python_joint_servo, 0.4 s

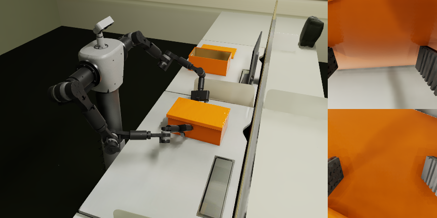R joints -68 98 64 -62 54 49 84, 551 117 94, 28 81 -52, -91 4 -42, 80. L joints -115 -50 130 -78 -95 59 97, 568 397 99, 14 -73 -67, -97 5 -25, 80. Camera 963 -1468 1380, -29 77 -56, 94 35 0
right.servo_j([-1.193, 1.706, 1.114, -1.080, 0.950, 0.848, 1.470])
right.gripper.move(0.080)
left.servo_j([-2.002, -0.871, 2.268, -1.370, -1.649, 1.032, 1.685])
left.gripper.move(0.080)

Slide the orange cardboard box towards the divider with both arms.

right.servo_j([-1.146, 1.742, 1.077, -0.998, 0.947, 0.781, 1.492])
left.servo_j([-2.049, -0.895, 2.248, -1.268, -1.668, 1.090, 1.761])
left.gripper.move(0.079)
